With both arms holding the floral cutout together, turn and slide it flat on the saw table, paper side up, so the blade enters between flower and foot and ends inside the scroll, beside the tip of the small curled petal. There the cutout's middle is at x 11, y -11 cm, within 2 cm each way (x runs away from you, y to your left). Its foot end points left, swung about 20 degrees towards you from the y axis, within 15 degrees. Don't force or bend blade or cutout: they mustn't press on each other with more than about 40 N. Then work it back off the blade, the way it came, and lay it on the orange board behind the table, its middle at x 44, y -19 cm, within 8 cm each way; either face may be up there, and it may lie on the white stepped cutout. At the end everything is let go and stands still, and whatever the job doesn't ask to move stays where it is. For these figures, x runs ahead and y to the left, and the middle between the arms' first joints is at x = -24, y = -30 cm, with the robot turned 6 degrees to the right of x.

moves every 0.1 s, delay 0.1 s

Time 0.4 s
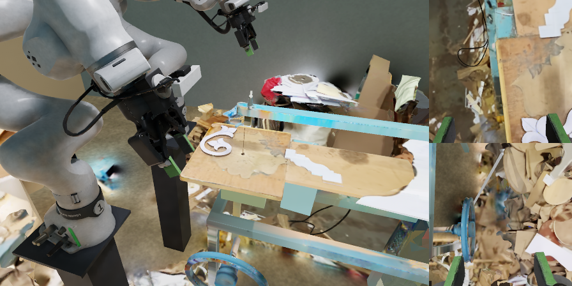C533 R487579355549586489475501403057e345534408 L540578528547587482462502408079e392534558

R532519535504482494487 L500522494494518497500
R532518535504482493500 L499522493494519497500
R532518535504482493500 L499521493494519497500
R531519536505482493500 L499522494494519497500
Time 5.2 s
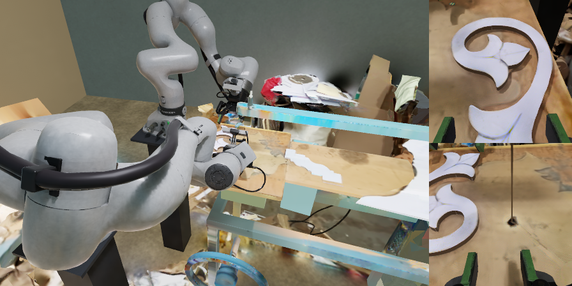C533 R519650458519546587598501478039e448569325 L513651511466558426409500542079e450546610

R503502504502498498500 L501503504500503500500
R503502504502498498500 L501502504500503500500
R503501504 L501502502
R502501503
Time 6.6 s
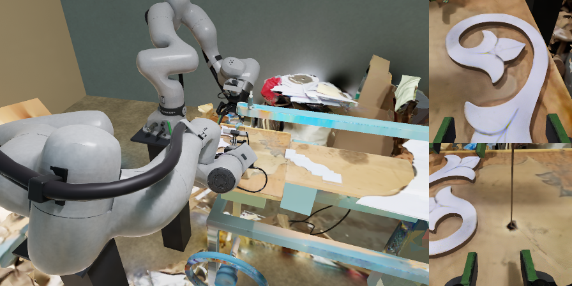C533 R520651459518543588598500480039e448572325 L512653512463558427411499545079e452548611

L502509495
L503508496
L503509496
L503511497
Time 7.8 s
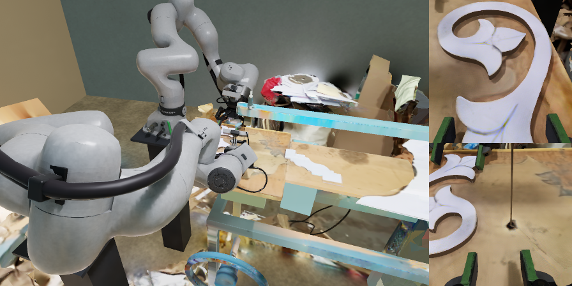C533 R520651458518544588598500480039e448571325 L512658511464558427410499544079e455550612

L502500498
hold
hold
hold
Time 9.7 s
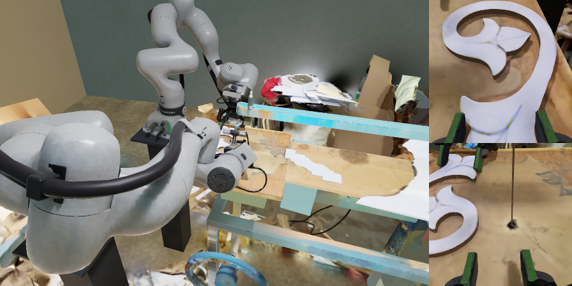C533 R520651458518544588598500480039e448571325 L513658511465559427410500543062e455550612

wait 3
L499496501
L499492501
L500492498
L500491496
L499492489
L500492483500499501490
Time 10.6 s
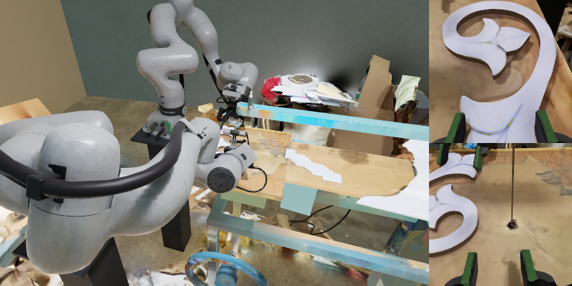C533 R520651458518544588598500480039e448571325 L513657510465559427410500544062e455550612

L500493473500496501490
L500494464499493501490
L500495460499492501490e515507502
L500496461499492501490
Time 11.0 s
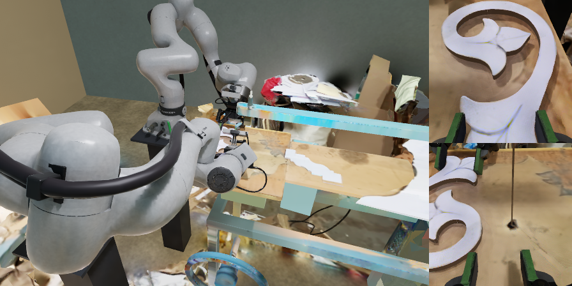C533 R520651458518544588598500480039e448571325 L512656503469559426408501539062e456550612

L501497466499493501490
L503498472499495501490
L504499477499497501490
L505499481
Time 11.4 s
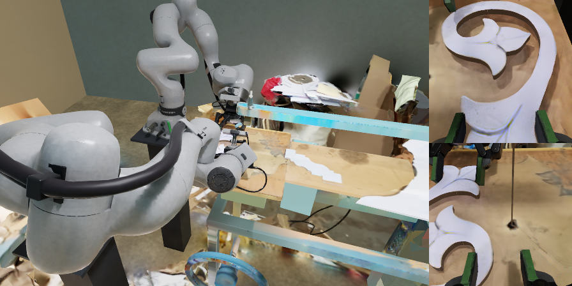C533 R520651458518544588598500480039e448571325 L512656495473559424406500533062e460550612

L505500485499498501490
L505502487
L504504488e513514504
L504503490e510514505
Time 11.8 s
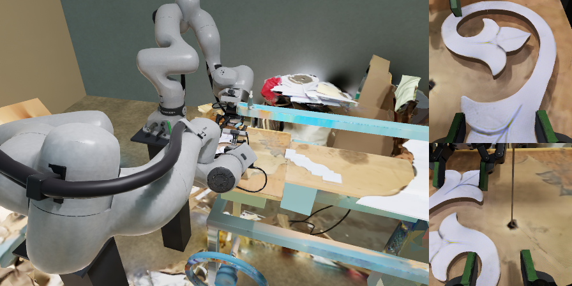C533 R520651458518544588598500480039e448571325 L513656492474560424405500532062e463551612

L504502491
L505501493
L505503494
L505505495
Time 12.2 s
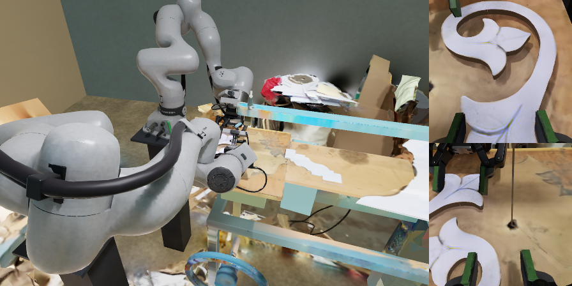C533 R520651458518544588598500480039e448571325 L512657491474559424405500532062e464553612

L505504495
L506503495
L506501495
L506501496
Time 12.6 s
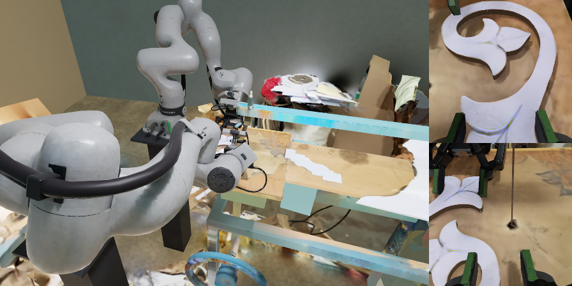C533 R520651458518544588598500480039e448571325 L512658491474559424405500532062e465553612

L506501496
L506501496
L506500496
L504500497
L503500498
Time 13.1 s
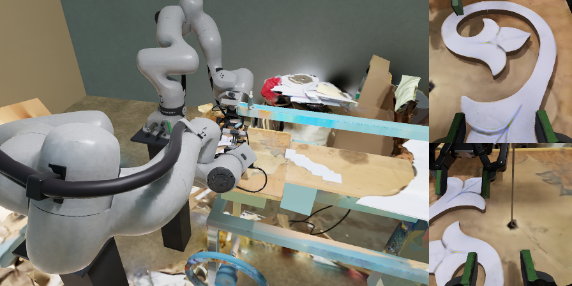C533 R520651458518544588598500480039e448571325 L513658490474559423405500532062e466554613

hold
hold
hold
hold
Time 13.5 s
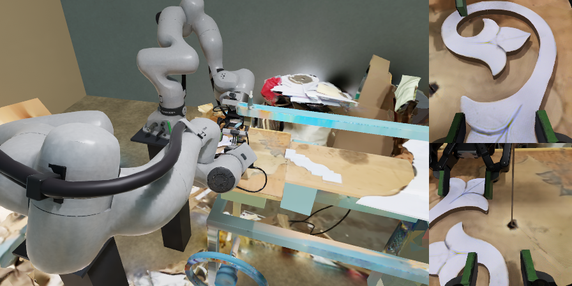C533 R520651458518544588598500480039e448571325 L514658490474558423405500532062e467555613

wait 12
R500506503
R499510505
R499513506
R499515507
R501516506
R503516504
R505517503
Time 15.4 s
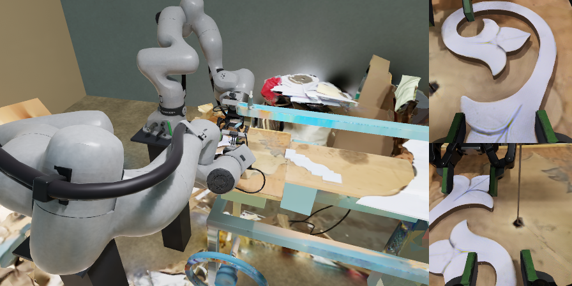C533 R518653460516544588598502481039e449573325 L514658490474558423405500531062e467555613

R505517502
R505515502
R505512502
R505509502
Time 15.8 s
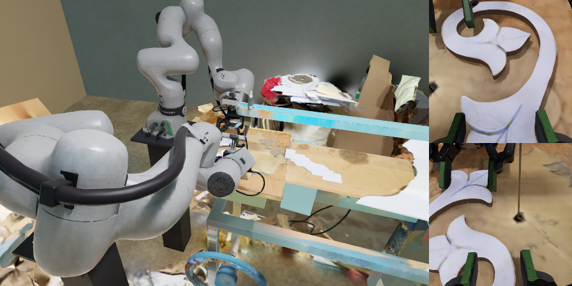C533 R518655460516544589598502481039e450574325 L513658490474558423405500532062e467555613

R505508502
R505507502
R504507502
R503505502
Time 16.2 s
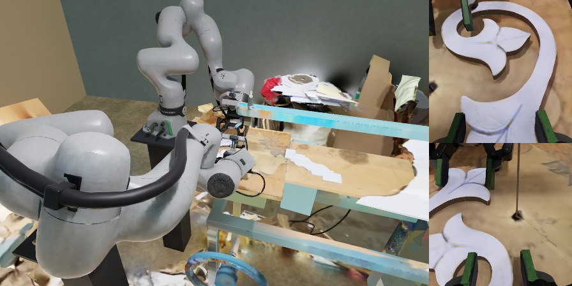C533 R519657460517544588598501481039e451575325 L513658490474558423405500532062e467555613

R502502501
hold
hold
hold
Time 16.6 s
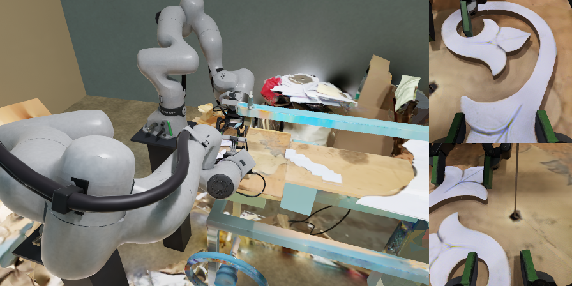C533 R520658461518543588598500480039e452577326 L514658490474559423405500532062e467555613

hold
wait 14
R498499500499499501460
R499500500499499501460
R499500499499499501463
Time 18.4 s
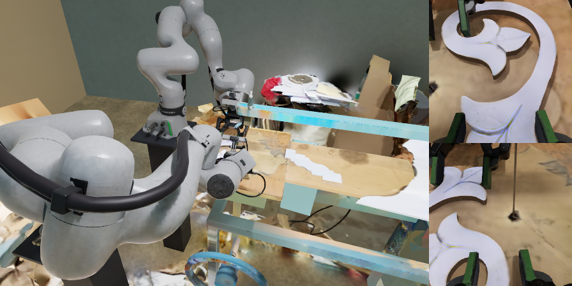C533 R520657460518543588598499480026e451577326 L514658490474559423405500532062e467555613

R500501499499500501473
R501501499500500501477
R501501499500500501477
R501501499500500501477
hold
R501501499
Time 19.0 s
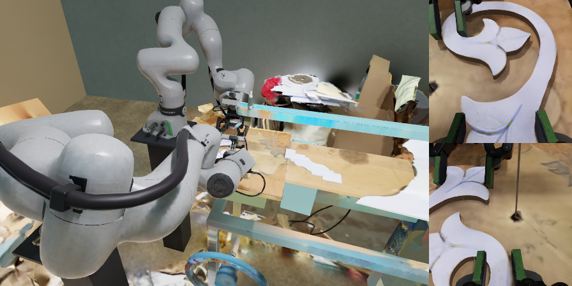C533 R519657460518544588598499481023e451576326 L514658490474559423405500532062e467555613

R501501499
R502501499
R502496499 L500497500
R502492499499501501490 L500494500
R504491499 L502493499
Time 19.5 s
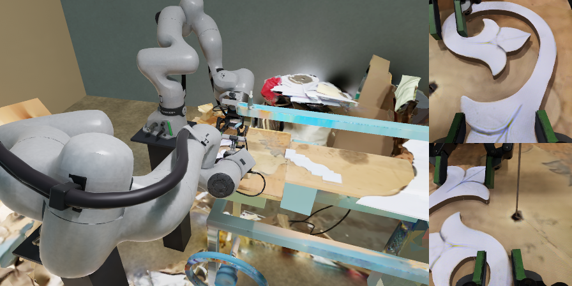C533 R519657460517544588598500481023e451575326 L514658490474559423405500532062e467555613

R506491498 L503493499
R511492497500500500490 L508495497499499501490
R517494496500499500490 L513496496499498502490e506509503
R525495493501497500490 L519497493499496502490
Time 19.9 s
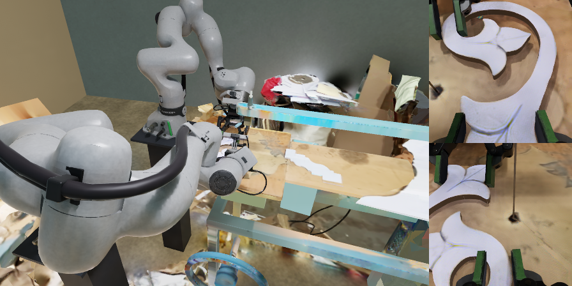C533 R521655460516545588598501482022e451573326 L515656489475559423405501532062e467555613

R532496491500497500490 L525498490499494502490
R537498488500495499490 L528500486499493502490
R540499486499495499490 L530501484499492501490
R542500488499494499490 L530502485499490501490
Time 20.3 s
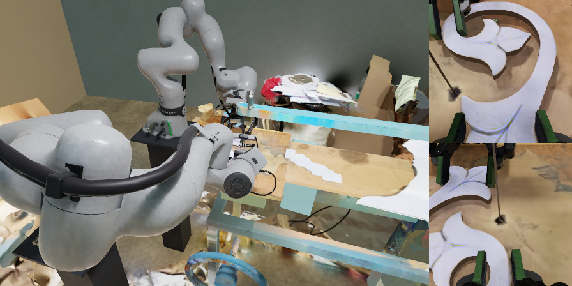C533 R527654457510544589599502488022e452572327 L520655486478559422404501527062e470556613

R543501490499493499490 L530503486499489501490
R544502497499492498490 L531504493499489502490
R544503502499492498490 L531504499499489502490
R535504505499495498490 L524505502499492502490
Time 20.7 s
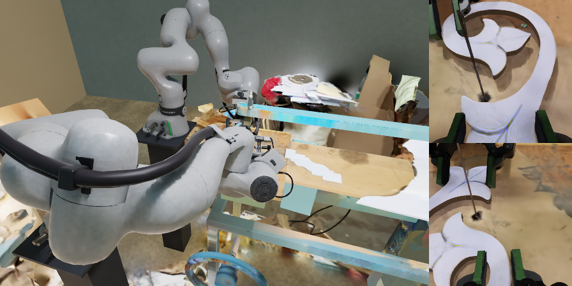C533 R536653454504544590600502495022e455571329 L527655483485559421402502520062e475557612

R530505510500496498490 L521506507499493502490
R526506512500497498490e520514516 L518507510499493503490
R524506513500497498490 L516506511499494503490
R520506511 L513506509499494503490
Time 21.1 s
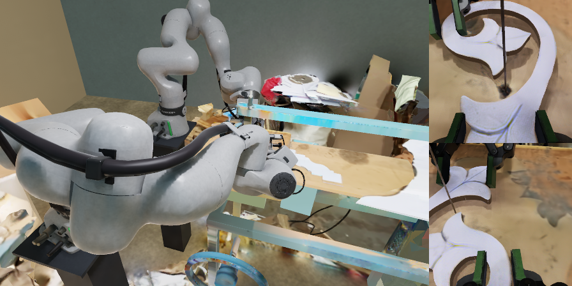C533 R543653456499546589600502500022e460572334 L532655485489559420401502515062e475558612

R518506512 L511505510499495503490
R516506512502499498490 L509505510499495503490
R515506513 L509505511499496503490e493510506
R515506513502499499490 L509504512499496503490e492511507
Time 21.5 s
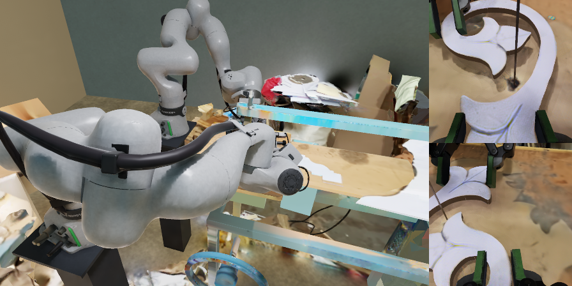C533 R546653458497546589600502502022e463572337 L534655486491559420401502513062e475558612

R514506513 L508504511499496503490
R513507512 L508506511499497503490
R513509512 L508507510499497503490
R511509510 L507507508499498503490
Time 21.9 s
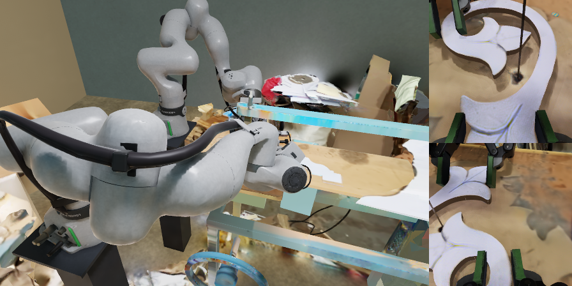C533 R547653460496546589600502503022e465573339 L536655488492559420401502512062e473559613

R510508508 L505507507499498502490
R509507507 L504506505499498502490
R508506506 L504505504499498502490
R508506505 L504505504499498502490
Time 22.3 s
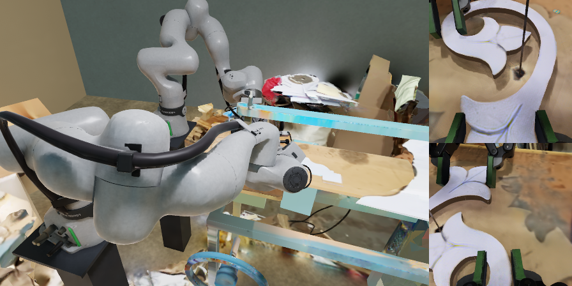C533 R548654461496546589600502503022e466574339 L536656489492559420401502512062e473559613

R508506505 L503505504499498502490
R506505504 L502504503499498502490
R505503502 L501502501499498502490
R504500501
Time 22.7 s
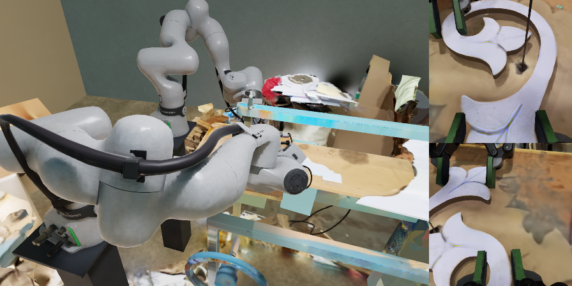C533 R549655462496545589600502504022e467576340 L537657490492559419401501511062e473560613

R503498500 L500498498
R502498500 L499498498
R502498500 L499498499
R501498500 L499498499
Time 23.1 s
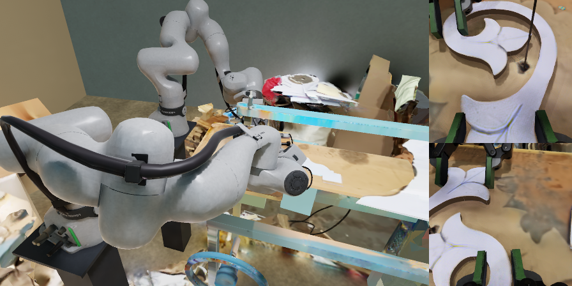C533 R549656462496544590600502503022e467577340 L537657490492558419400500509061e473562614

R501498500 L499498499
R501498500 L499498499
L498499499
L498499499
L498499499
L497500498
L497500498
L497500498
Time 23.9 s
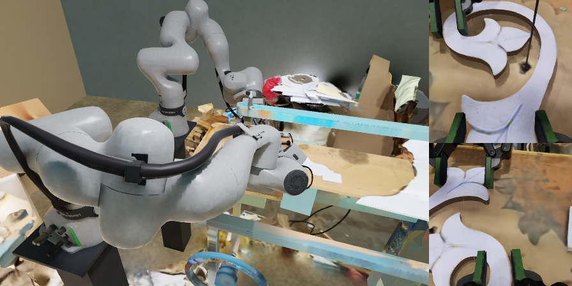C533 R550655463497544590600501503022e467577340 L538657491493558419400500509061e472562614

R502500502 L500500501
R504500505 L502499504
R506500508 L504499507
R508500511 L506500510
R510501512 L508500511
R510501513 L508500512
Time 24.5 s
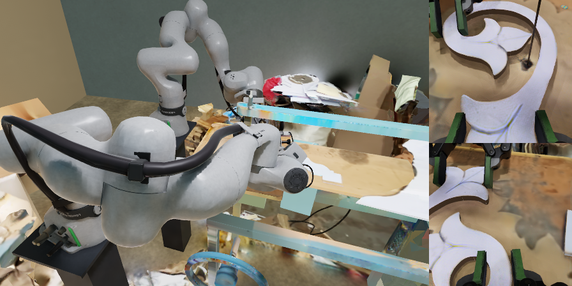C533 R551655464498545589600499502022e468577341 L539657492493558419400500508061e471562614

R510501513 L508501512
R509502513e509511509 L508501512
R508502512501500503490e508512509 L507502511
R507503512501500503490 L506502511
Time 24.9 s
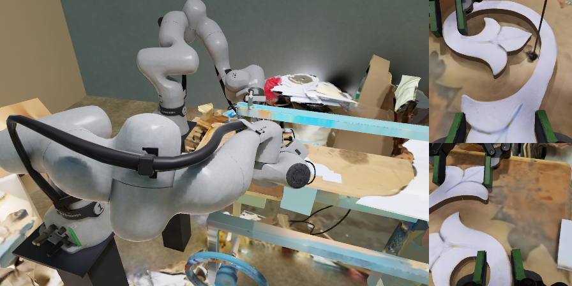C533 R554655467498545589600498503022e470578344 L541656495493558419400500508061e470562615

R506503512501500503490 L505502511
R505502512 L504502511
R504502511 L503502511
R503502511 L502502510
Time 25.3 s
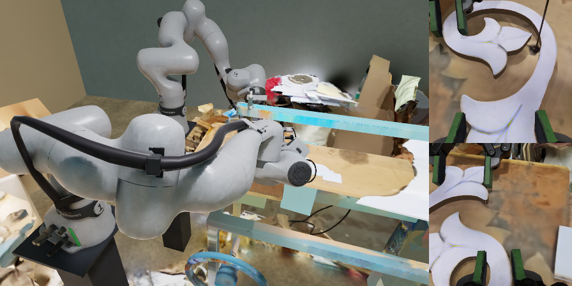C533 R555655470498545589600499503022e472579346 L542656498493559419400499508061e468562615

R502502511 L501501510
R501502511 L500501510
R500502511 L498501510
R499502511 L498501510
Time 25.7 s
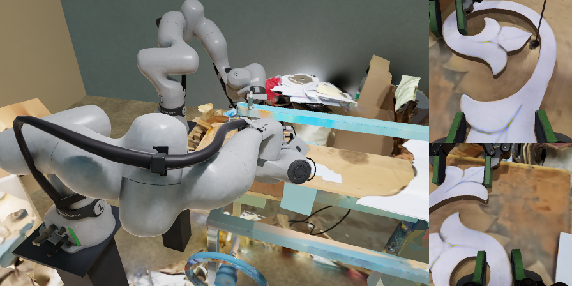C533 R555655473498545589600499503022e473579347 L542656501493559419400499508061e466563616

R498502510e502512502 L497501509
R497502510e502512501 L496501509
R495501510 L494501509
R493501510 L492501509
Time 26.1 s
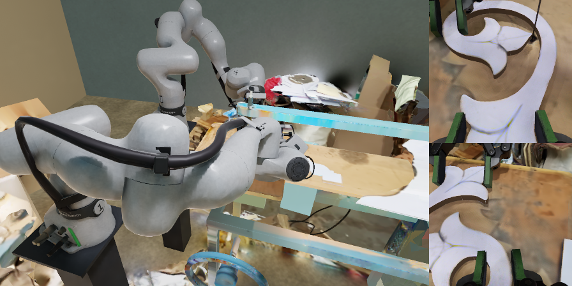C533 R555655475498545589600499503022e473580348 L542657503493559419400499508061e464563616

R491501510 L490500509
R489501510 L488500509
R487501509 L486500508
R486501509 L485500508
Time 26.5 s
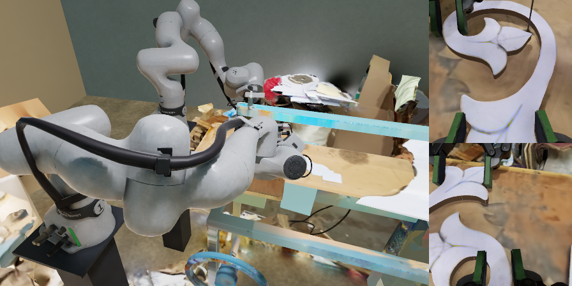C533 R553655477498545589600499503022e473580348 L540657505493558419400499508061e461562617

R485501509 L484500508
R485501508 L484501507
R484501508 L483501507
R484501507 L483501506
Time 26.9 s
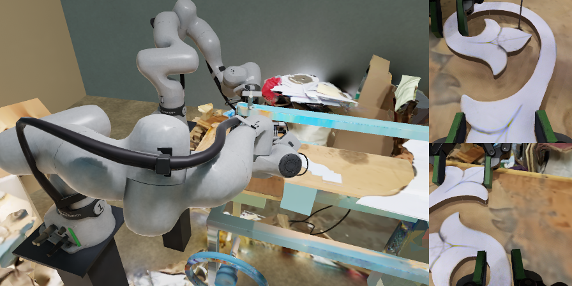C533 R550655479498545589600498503022e473580348 L538657507493557418400498507061e457562617

R483501507 L482501506
R483501506 L482501506
R482501506e496507493 L481501505
R482502505e496507493 L481501504
